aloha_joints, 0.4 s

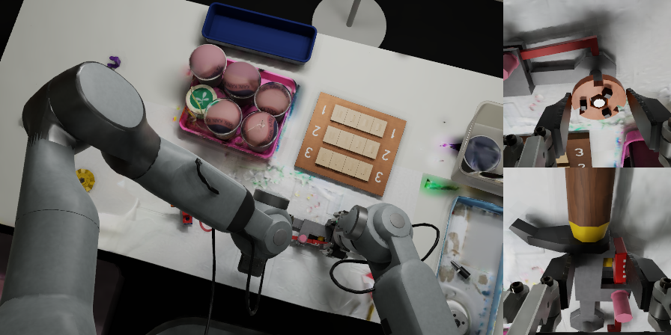R joints -59 72 -3 86 129 30 67, 325 -67 19, 2 25 -97, -100 6 0, 43. L joints -8 -73 104 -95 41 14 48, 339 55 59, 28 -2 -96, 8 100 0, 47. Camera 142 42 1317, 22 6 -97, 26 -97 0
[-0.134, -1.281, 1.821, -1.653, 0.712, 0.239, 0.835, 0.47, -1.033, 1.259, -0.059, 1.495, 2.249, 0.517, 1.165, 0.42]

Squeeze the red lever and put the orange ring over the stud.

[-0.108, -1.288, 1.818, -1.616, 0.717, 0.234, 0.822, 0.04, -1.033, 1.260, -0.059, 1.495, 2.249, 0.517, 1.166, 0.00]
